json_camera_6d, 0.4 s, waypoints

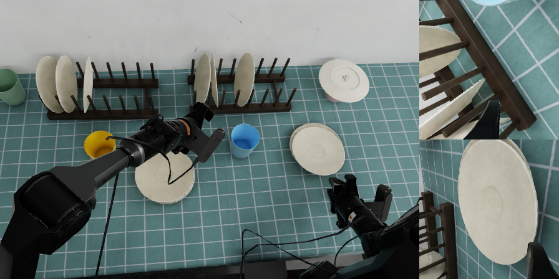R 323 123 910, -11 -41 90, 1 91 41, 28. L -26 -31 924, 32 -8 94, -56 79 26, 79. Camera 910, 9 -42 -90
{"right": {"position": [0.323, 0.123, 0.910], "rotation": [0.994, -0.053, 0.101, 0.007, 0.910, 0.414], "gripper": 0.028}, "left": {"position": [-0.026, -0.031, 0.924], "rotation": [0.764, 0.611, -0.206, -0.559, 0.787, 0.260], "gripper": 0.079}}

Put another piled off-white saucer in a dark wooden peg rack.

{"right": {"position": [0.319, 0.127, 0.912], "rotation": [0.992, -0.045, 0.118, -0.006, 0.914, 0.406], "gripper": 0.028}, "left": {"position": [-0.023, -0.031, 0.924], "rotation": [0.761, 0.614, -0.209, -0.560, 0.784, 0.268], "gripper": 0.079}}
